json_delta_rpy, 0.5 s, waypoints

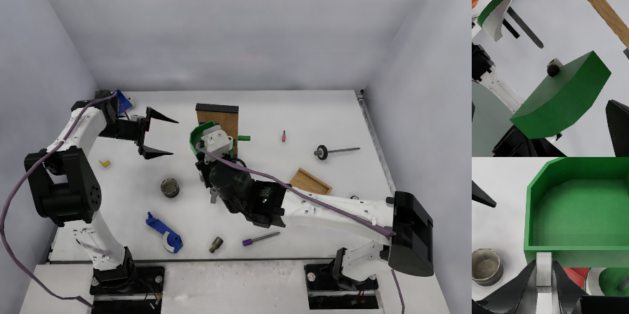R 258 77 254, 85 48 -22, 49 -87 0, 10. L 357 184 212, 15 -89 -44, 72 -21 67, 92. Camera -109 9 852, 53 -2 -85, -2 -100 1

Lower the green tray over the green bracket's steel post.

{"right": {"position": {"x": 1.3, "y": 0.5, "z": -8.7}, "rotation": {"roll": -0.3, "pitch": 0.3, "yaw": 0.0}, "grip": 0.00}, "left": {"position": {"x": 0.0, "y": 0.0, "z": -0.1}, "rotation": {"roll": 0.0, "pitch": 0.1, "yaw": 0.0}}}
